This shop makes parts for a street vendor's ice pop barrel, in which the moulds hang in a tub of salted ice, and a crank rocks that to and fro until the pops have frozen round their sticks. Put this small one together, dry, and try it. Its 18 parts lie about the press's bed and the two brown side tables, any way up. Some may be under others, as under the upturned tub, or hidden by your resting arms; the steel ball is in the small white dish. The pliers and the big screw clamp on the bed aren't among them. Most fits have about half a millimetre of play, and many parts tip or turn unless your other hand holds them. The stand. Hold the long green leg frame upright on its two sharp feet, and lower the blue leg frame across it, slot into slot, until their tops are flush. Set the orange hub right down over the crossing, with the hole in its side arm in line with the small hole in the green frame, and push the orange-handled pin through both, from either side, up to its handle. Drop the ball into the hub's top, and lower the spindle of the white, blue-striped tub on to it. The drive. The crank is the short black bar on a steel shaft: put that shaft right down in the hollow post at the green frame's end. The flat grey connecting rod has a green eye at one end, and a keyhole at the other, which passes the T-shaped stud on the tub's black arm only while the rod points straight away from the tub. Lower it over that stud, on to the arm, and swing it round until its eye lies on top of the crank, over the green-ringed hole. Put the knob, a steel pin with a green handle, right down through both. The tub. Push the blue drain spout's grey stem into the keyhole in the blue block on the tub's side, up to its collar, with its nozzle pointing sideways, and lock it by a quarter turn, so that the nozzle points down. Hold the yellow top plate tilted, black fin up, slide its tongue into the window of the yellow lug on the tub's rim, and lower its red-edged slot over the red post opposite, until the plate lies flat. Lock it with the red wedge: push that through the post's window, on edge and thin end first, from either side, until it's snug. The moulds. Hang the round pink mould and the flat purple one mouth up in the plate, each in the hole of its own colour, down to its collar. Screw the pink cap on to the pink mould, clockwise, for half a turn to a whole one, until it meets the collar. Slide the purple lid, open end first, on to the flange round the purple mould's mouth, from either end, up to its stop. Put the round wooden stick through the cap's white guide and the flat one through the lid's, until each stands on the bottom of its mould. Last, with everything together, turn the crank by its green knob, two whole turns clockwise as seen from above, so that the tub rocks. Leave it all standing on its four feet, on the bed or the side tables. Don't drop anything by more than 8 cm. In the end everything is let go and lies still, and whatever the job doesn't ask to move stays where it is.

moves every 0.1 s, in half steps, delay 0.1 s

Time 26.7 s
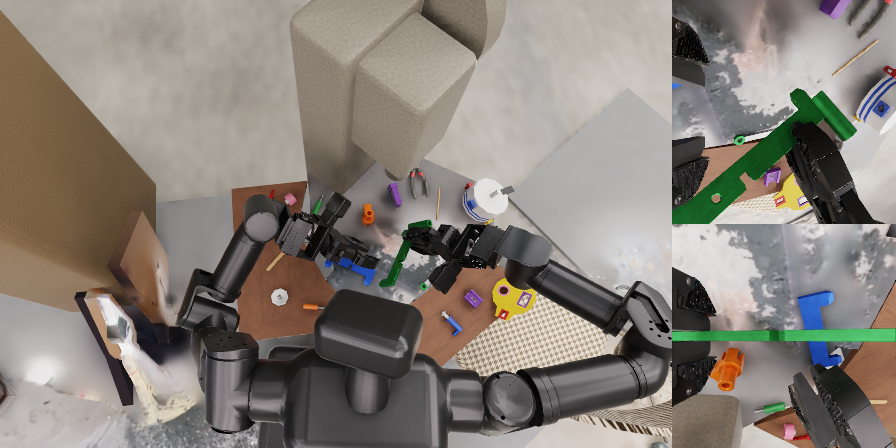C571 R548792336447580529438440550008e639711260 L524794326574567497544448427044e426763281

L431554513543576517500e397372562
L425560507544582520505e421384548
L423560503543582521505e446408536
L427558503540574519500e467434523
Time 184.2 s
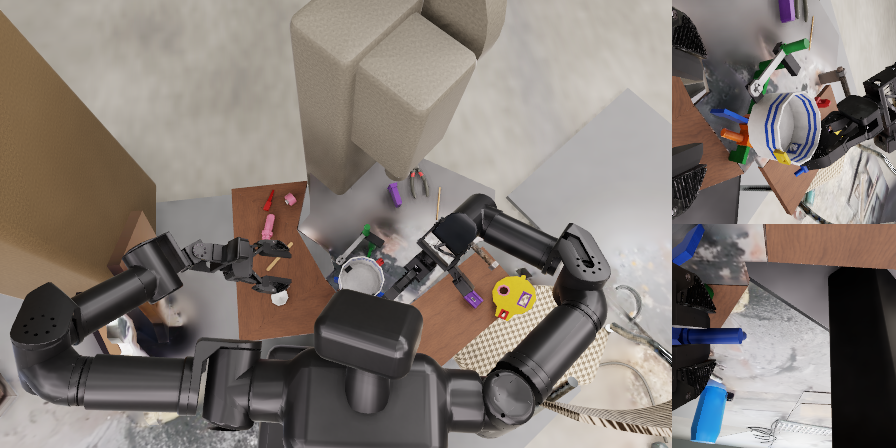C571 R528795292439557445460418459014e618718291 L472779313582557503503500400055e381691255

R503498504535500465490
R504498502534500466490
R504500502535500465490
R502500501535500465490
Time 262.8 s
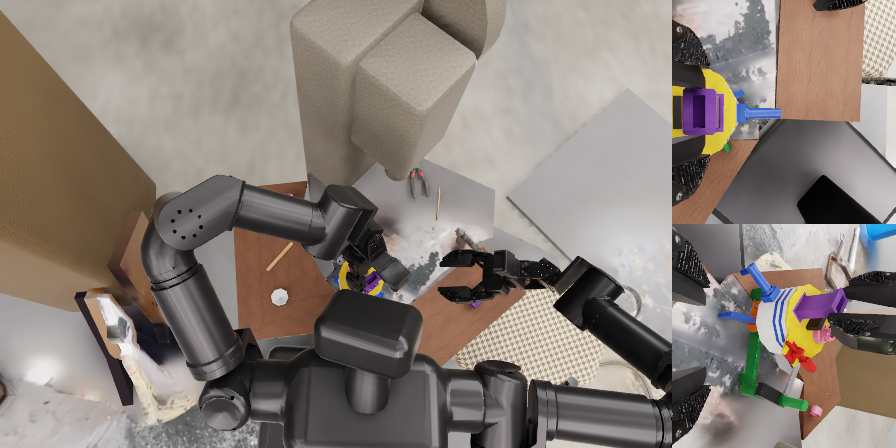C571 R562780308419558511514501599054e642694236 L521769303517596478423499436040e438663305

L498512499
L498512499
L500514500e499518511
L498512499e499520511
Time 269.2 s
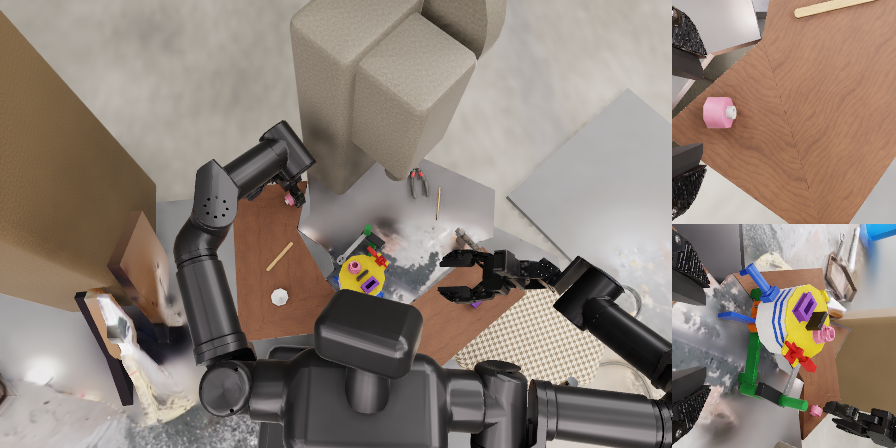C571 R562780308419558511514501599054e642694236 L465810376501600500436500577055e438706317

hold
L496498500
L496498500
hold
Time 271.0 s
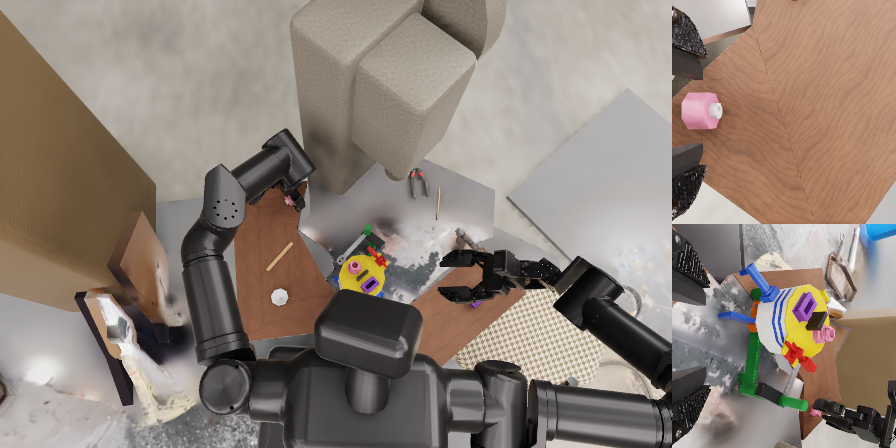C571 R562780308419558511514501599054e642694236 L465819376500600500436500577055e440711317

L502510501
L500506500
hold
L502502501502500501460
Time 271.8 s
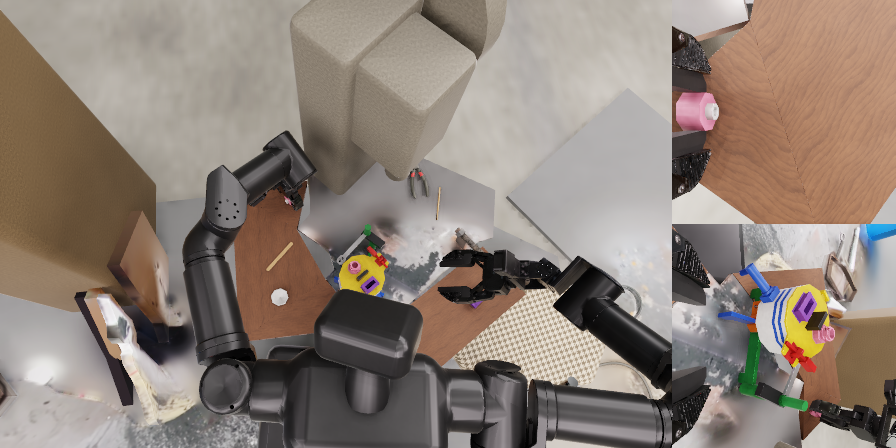C571 R562780308419558511514501599054e642694236 L465821376500600501436499577032e441712317

L502500501500500500470
hold
hold
hold
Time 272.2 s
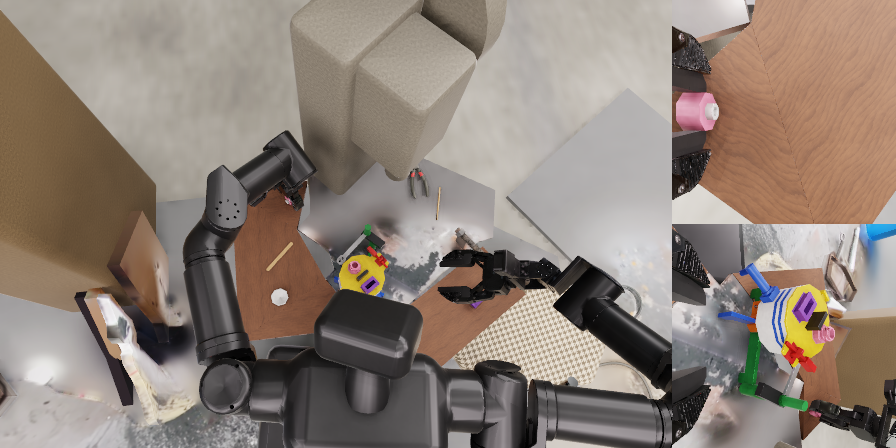C571 R562780308419558511514501599054e642693236 L465821376500600500436500577032e441712317

hold
R530492500521484491500 L504466497498496499490
R560484499542468482500 L507430495496494498490
R570480502548466479500 L532396488491478491490
R561482501547468480500 L553386474485464485490
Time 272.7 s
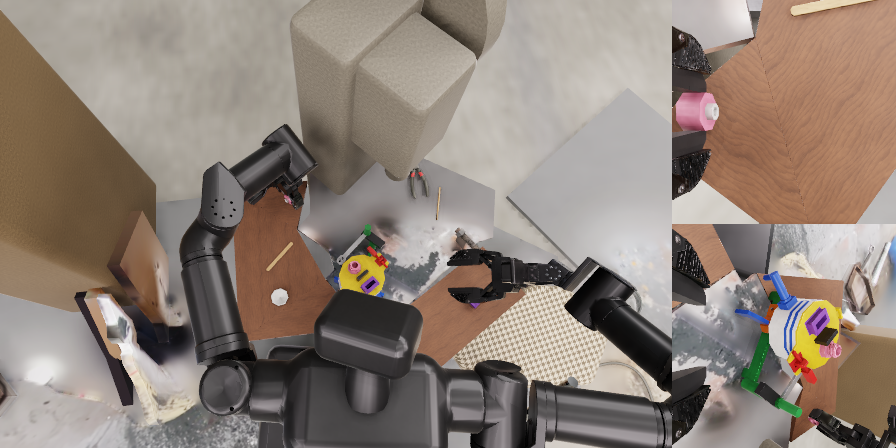C571 R569777307422562510497481598054e642690235 L466813374500600497432502573032e441708318

R548480504549466481500 L569390465483456481490
R541480504549466481500 L577396460483454481490e515454501
R528478506549466481500 L585404453481452480490e505454498
R519478506549466481500 L582404449480448482490
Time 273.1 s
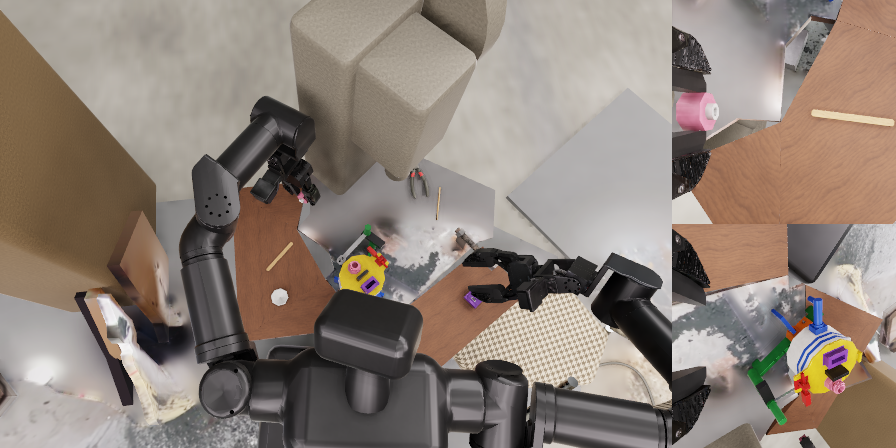C571 R578774307429569514468450581054e641687232 L479793366514598487416518551032e442701318

R504476505549466481500 L595404438475440479490e459428484
R495476504550466480500 L611398426470432476490e444406474
R478474502549464481500e498504467 L621402413465424476490e435394464
R469474503549464481500e498510467 L624410404461416476490e431394455
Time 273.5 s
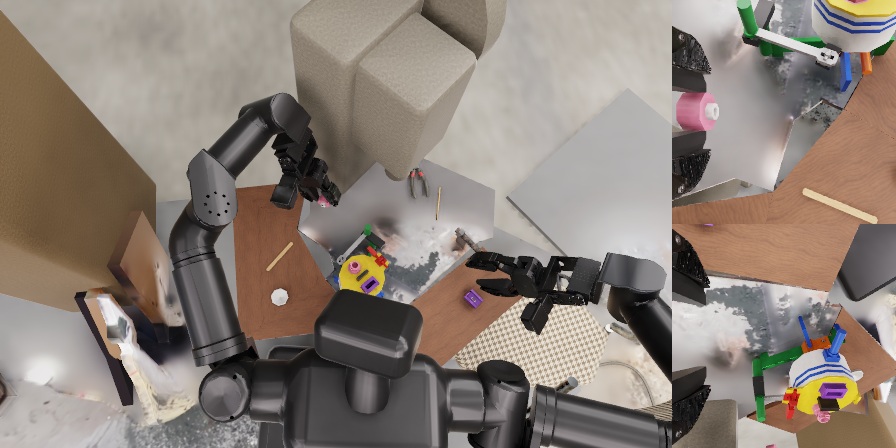C571 R580770308436573523442434548054e640685227 L495781358529594484409533527032e438692316

R454472505549464481500 L621428395455414478490e435404453
R448472503549464481500 L612446395459422480490e449422456
R435474503548462483500 L599472406467438482490
R428476502546462482500 L601482421474448481490
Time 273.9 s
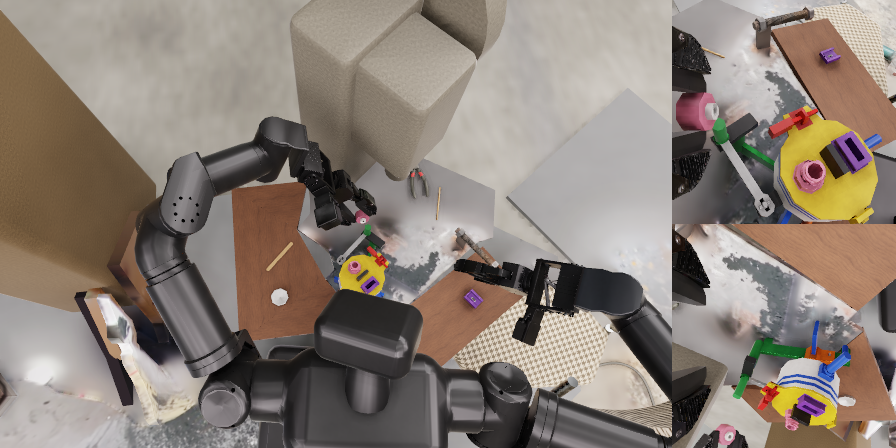C571 R572765310440573533425434506054e639686221 L519769341553583483417547470032e428677309

R451484498528478490500 L601492423474446481490
R478494495507492499500 L604496423475444479490
R498502499 L602504422475444479490
L600512422473444478490
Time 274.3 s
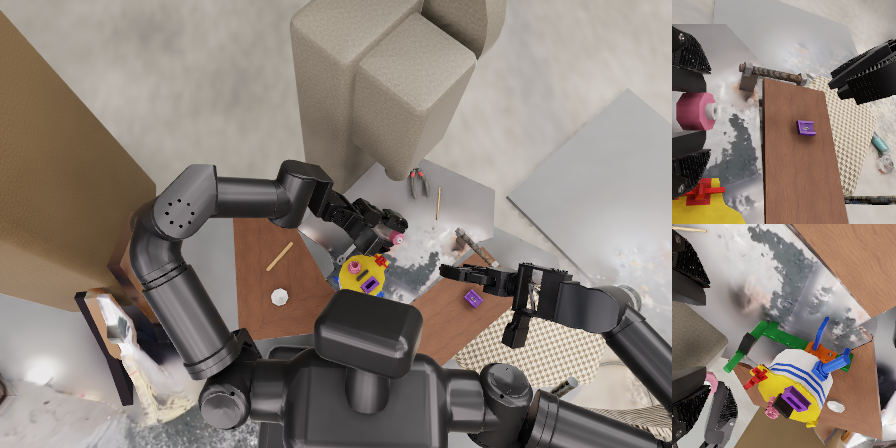C571 R565763310439571537421440486054e639686220 L540768328570571496446548431032e429674308

L592522425470444479490
L584530430470444479490
L548520454482468488490e528556527
L516508470493494496490e503530511
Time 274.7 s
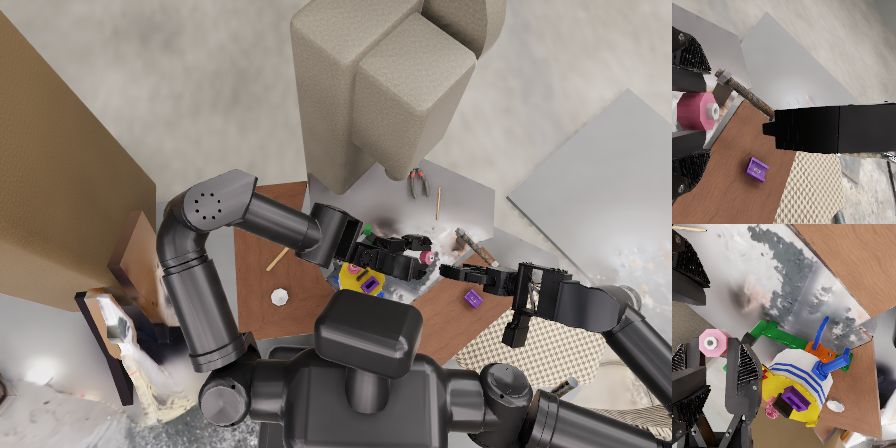C571 R565763310439571536422440486054e639687220 L557772316578561514485539409032e438680313

L504494500
L504494500
hold
hold
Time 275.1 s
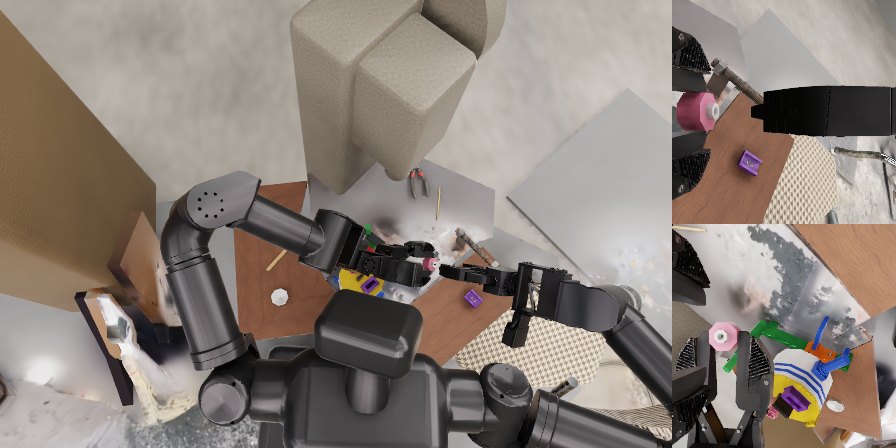C571 R565763310439571536422440486054e639687220 L558773314578561514487538408032e439683314

hold
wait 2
R487512507
R480522512
R476524510
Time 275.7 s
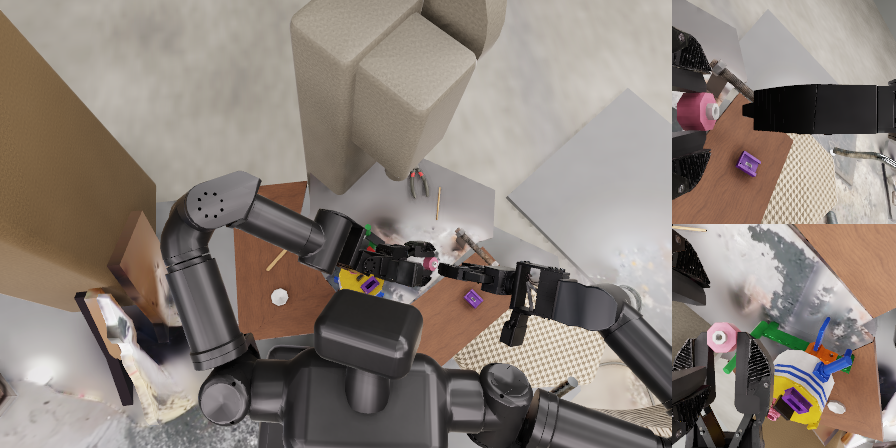C571 R564764311439571536421440486054e640688221 L559772315578560514487538408032e439683314

R485516506
R486512504
R488512505501500498500
R488514505
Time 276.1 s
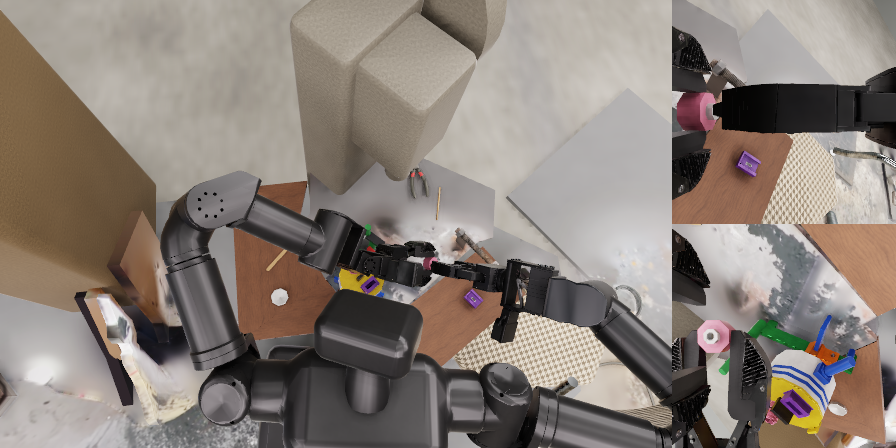C571 R561768313440571536421440486054e641691225 L559772314578560514487538408032e439683314

R489512503
R489512503
R491512504
R492510502
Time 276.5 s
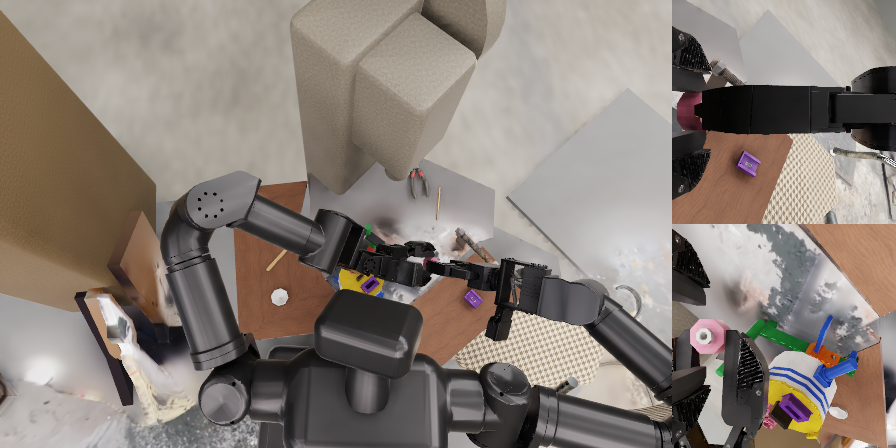C571 R559770314440571537421440485054e642693228 L559772314578560514487538408032e439683314

R495506502
hold
R500502500500500500460
R500502500500500500460
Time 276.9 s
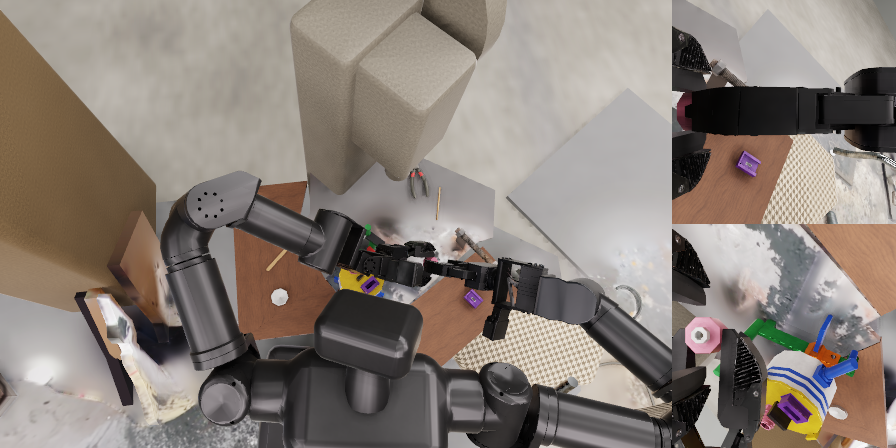C571 R558771314440571536421440485051e642694229 L559772314578560514487538408032e439683314

R500502500500500500460
R500500500500500500470
R500500500500500500470
R500500500500500500470
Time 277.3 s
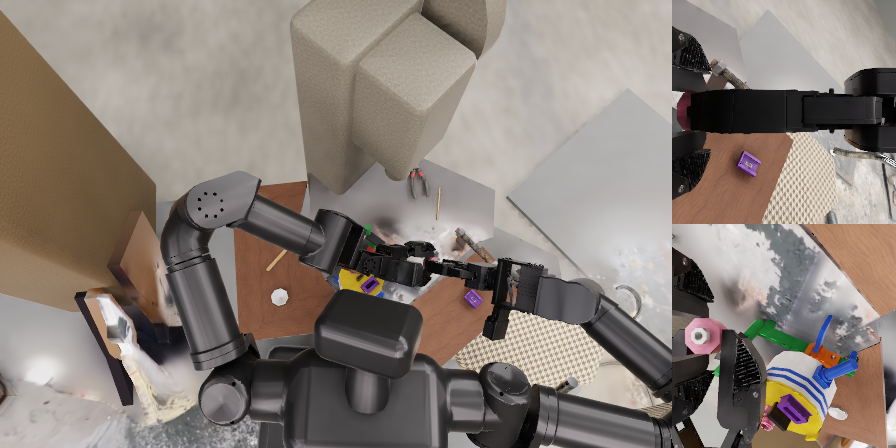C571 R558771314440571536421440485031e642694229 L559772315578560514487538408032e439683314

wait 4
L500500500500500500517
L500500500500500500517
L500500500500500500515
L500500500500500500508
hold
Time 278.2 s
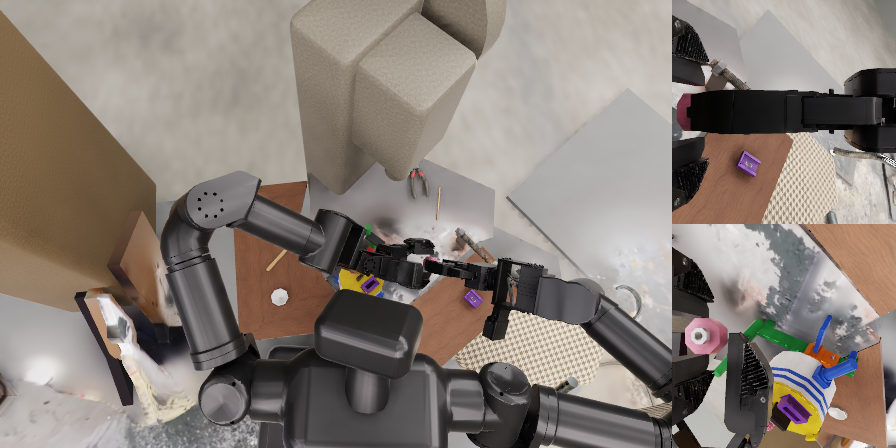C571 R558771314440571536421440485031e642694229 L559772315578560514487538408046e439683314

hold
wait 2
L483488498
L469478494
L459470496
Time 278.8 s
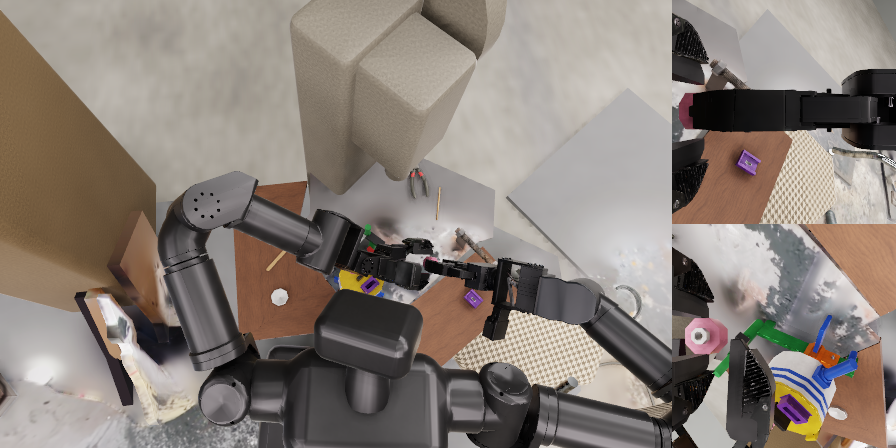C571 R558771314440571536421440485031e642694229 L557771314579560514487538408047e437682314

L455470496
L471482498
L488496500
L496504500
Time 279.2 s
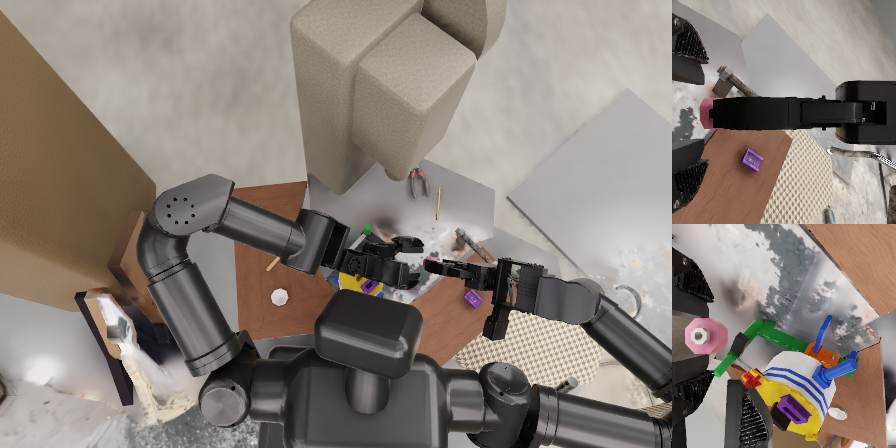C571 R558771314440571536421440485031e642694229 L551766313579560514487538408047e429679310

L496504500
L497502501
hold
hold
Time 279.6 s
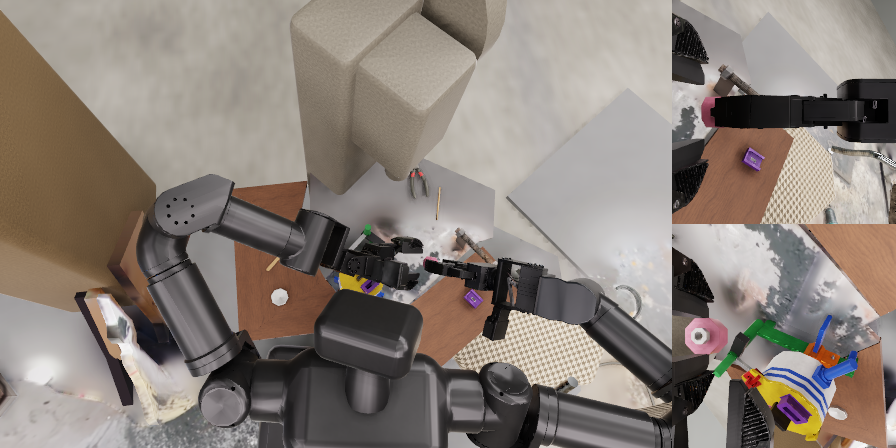C571 R558771314440571536421440485031e642695231 L551766313579560514487538408047e427679309

hold
R478498499506476489490 L453502499491496500500
R453498499511450476490 L407502499483494498500
R441490504514440474490 L386502504482492495500
R443488508514440474490 L387502502484492496500
R445488509514442474490 L387504502486492497505
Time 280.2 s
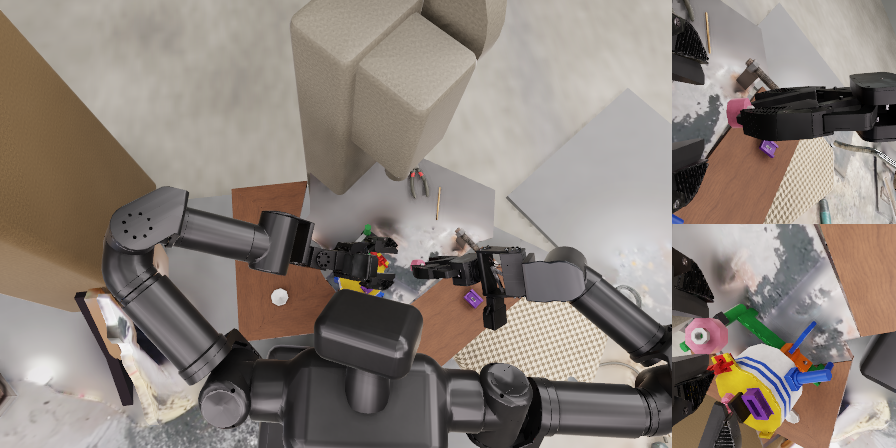C571 R549772313442579520423455455031e641705247 L533766313579560510490528405047e410682299

R441488508513442475490 L387504502488492498505
R443490508513440473490 L386508504488492498506
R443492503513440473490e418484642 L388510505487492495500e408586360
R445492504513440473490e410456626 L390514506487492495500e426616348
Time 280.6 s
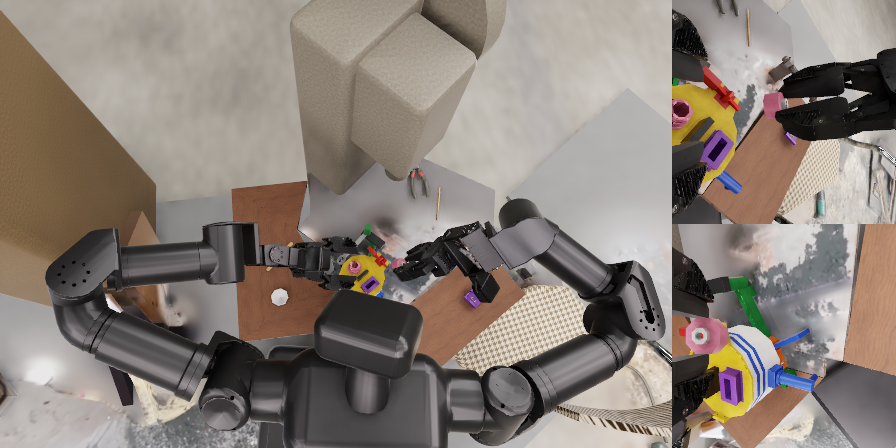C571 R537770313453588505443474422031e630715277 L510768312579560506494518402052e389692277

R449494502512440470490 L391516507487490495500
R447496501512440470490 L392520509489490496500
R446496502512442470490 L396524511488490493500
R447494501512442470490 L397536512487488495500
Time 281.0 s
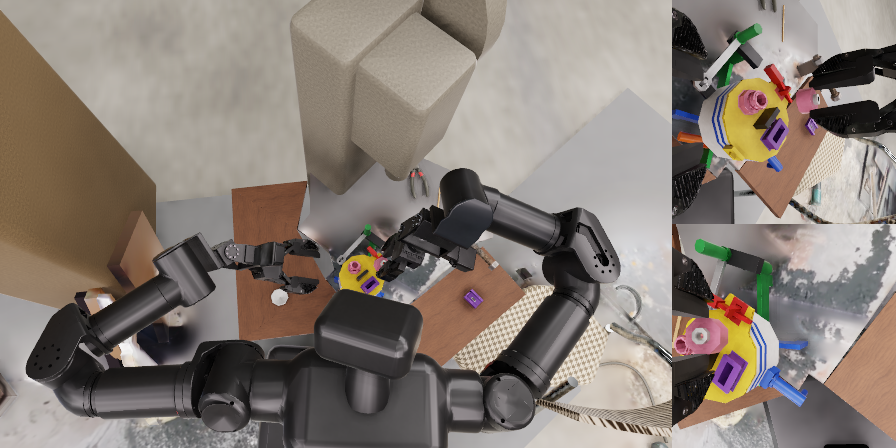C571 R526769313471596497478490403031e609706300 L488773311581559503497508400054e380717248

R452494501512440470490 L397548509486488497500e517550427
R453496495512438470490 L438530505492494498500e511528463
R451496494513438468490e390396508 L479510505
R465514490508454477490e415408497
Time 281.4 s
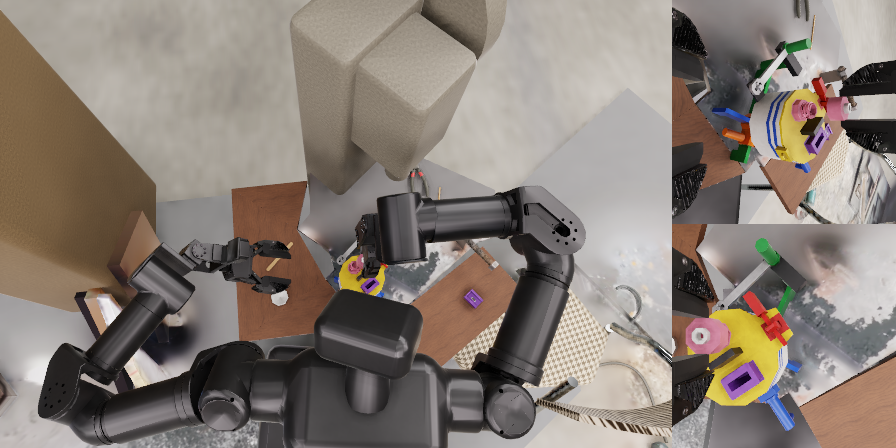C571 R514768314492600497519499402031e588690308 L472779312582557503503500400054e383727235

R491532504509474484490
R504528502502490492490
R501510494e489490499
Re497488496
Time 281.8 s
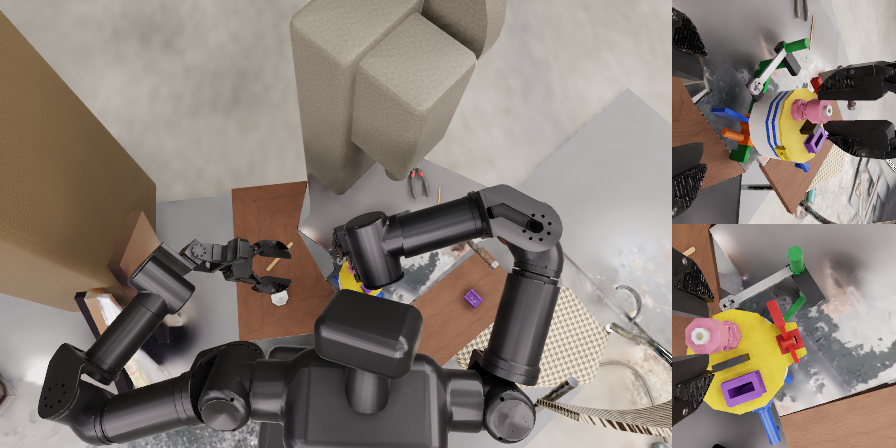C571 R510772314501600501535500406031e577680308 L472779312582557503503501400054e383727235

hold
hold
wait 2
R504504502496500503490
R504508505494500506490
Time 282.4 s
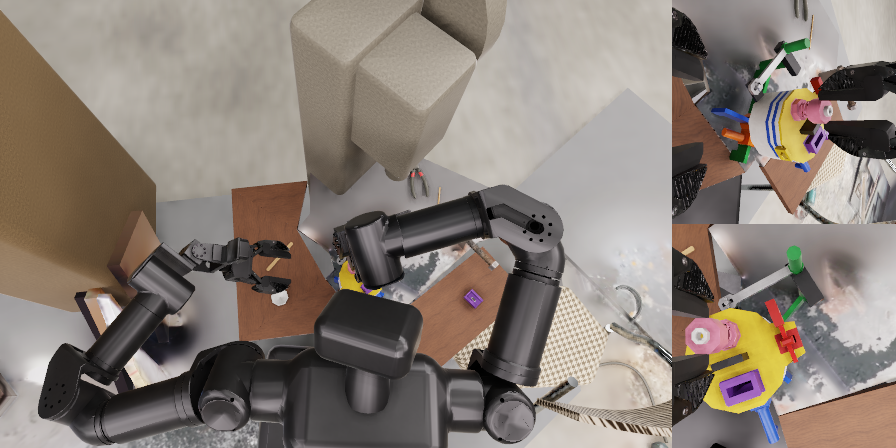C571 R510772314501600500536500407031e577678308 L472779312582557503503501400054e383727235

R507510504498488504490
R504512497499472502490e511472488
R505508496498466499490e510466485
R511506497499466497490
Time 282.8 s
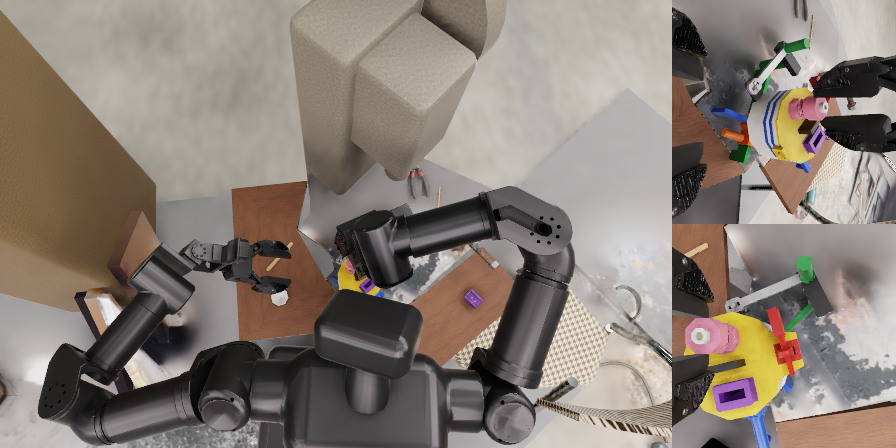C571 R510773315497600499547500412031e581676306 L472779312582557503503501400054e383727235

R510506494499466497490
R510504494499468497490
R511502497499466497490
R510502499500464500490
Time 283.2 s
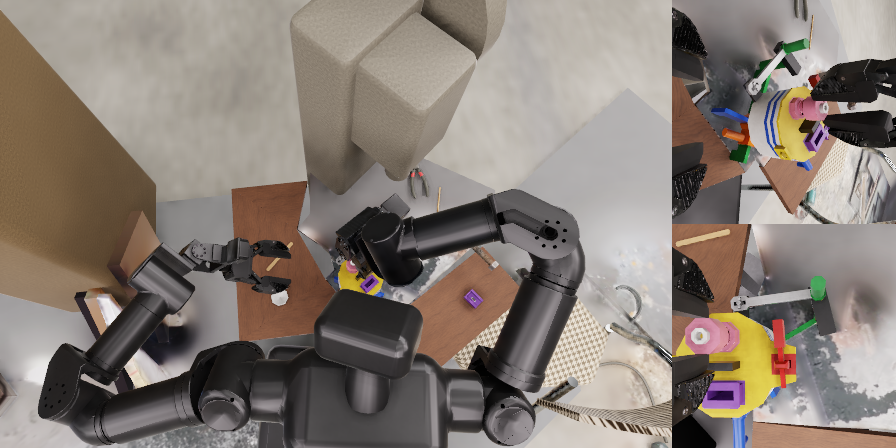C571 R510773315498600499568500427031e583672304 L472779312582557503503501400054e383727235

R508502498500462500490
R506504497500460500490
R504508497500458500490
R505508498498458499490
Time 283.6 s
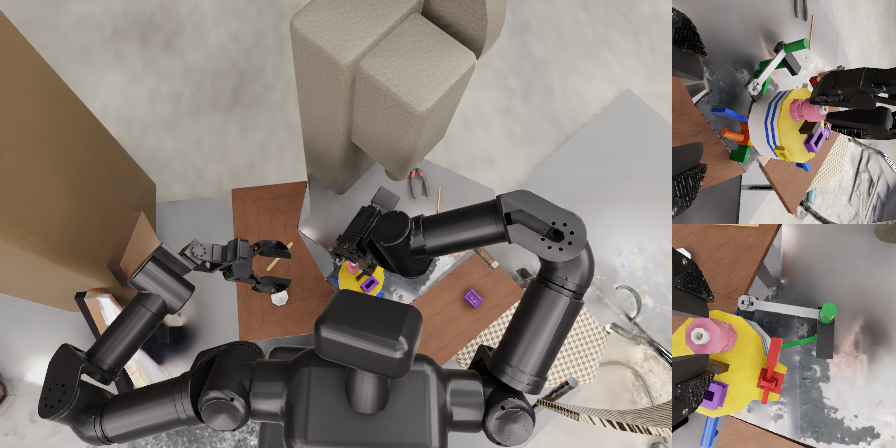C571 R511774314498600499586501450031e586671303 L472779312582557503503501400054e383727235

R504506500498456499490
R504506502500456500490
R503510499500456500490
R505510498498454499490
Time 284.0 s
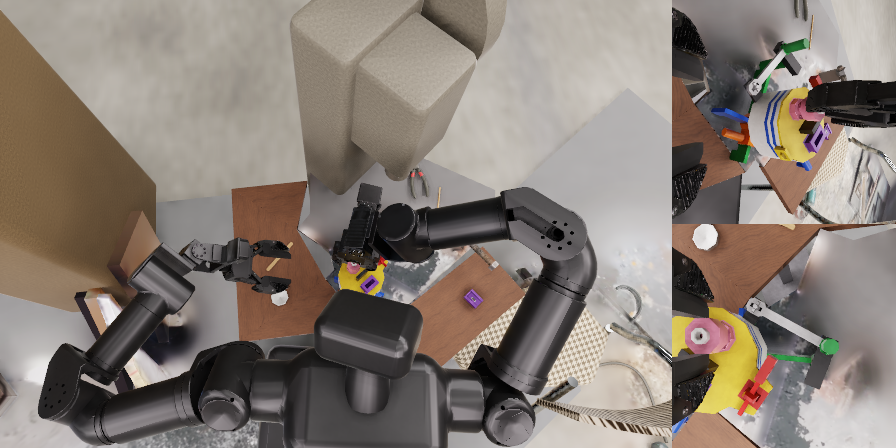C571 R510774315499600500598501481031e587672303 L472779312582557503503501400054e383727235

R506508497497454501490
R506504497497454501490
R506502497498454499490e482490499
R505502498498454499490e475486500
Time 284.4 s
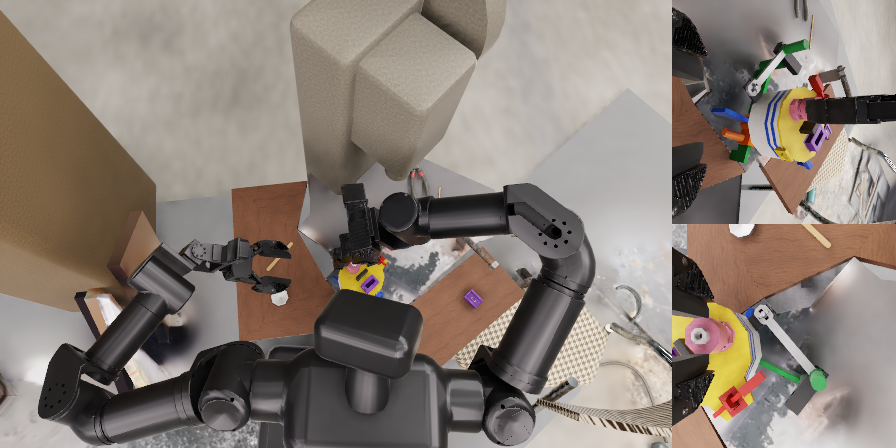C571 R510774315498600499599502515031e587673303 L472779312582557503503501400054e383727235

R506502501499472497490
R504502502501492498490
hold
hold
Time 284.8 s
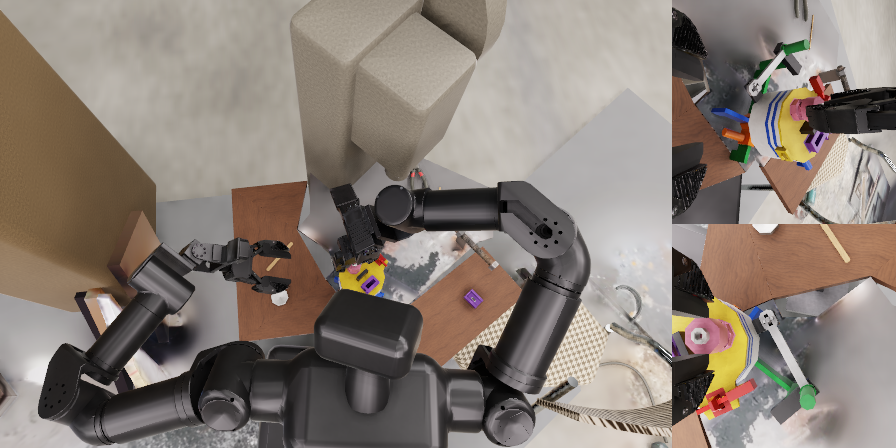C571 R511774315499600498595502531031e584672303 L472779312582557503503501400054e383727235

R500500500
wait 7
R498500499499500497490
R495500497498500495490
R496500498497520496490
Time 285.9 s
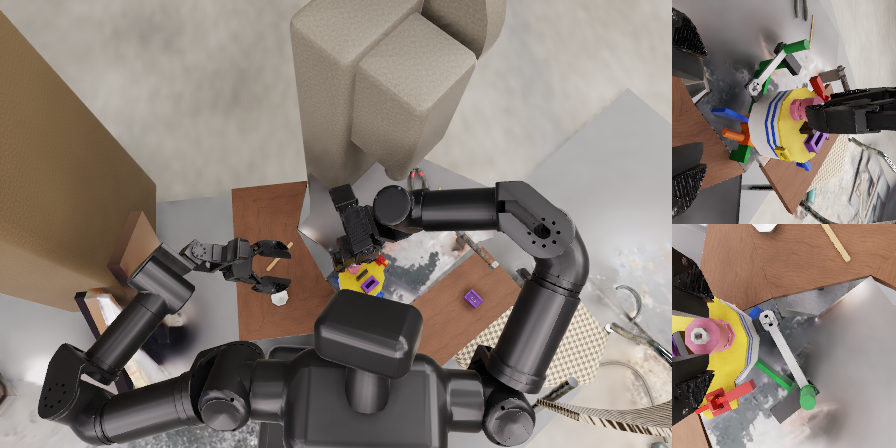C571 R511775315500600498595500531031e584671303 L472779312582557503503501400054e383727235

R498500499499540497490
R502500501501546498490
R501500498501546498490
R501500498501546498490
